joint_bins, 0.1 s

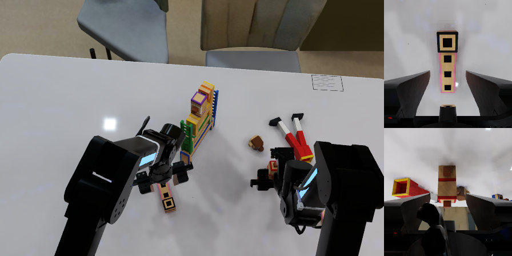R joints -5 130 40 50 -2 -5, 413 -274 64, 71 -2 -70, 3 100 0, 58. L joints -28 143 92 -36 2 -42, 384 47 52, 0 -1 -100, -26 96 -1, 58. Camera 6 -11 1023, 50 -2 -86, -4 -100 1

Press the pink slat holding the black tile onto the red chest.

128 132 131 129 128 128 181 128 130 128 129 128 128 181
